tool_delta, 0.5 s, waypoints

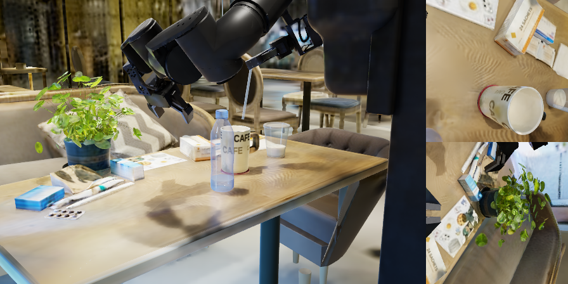R 116 76 1376, -88 48 3, 3 -1 100, 7. L -102 221 1226, 33 80 50, 80 4 -60, 99. Camera 402, 0 23 97, 100 0 0

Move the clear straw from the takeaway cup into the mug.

R475458532502510500497 L436552478503528494499
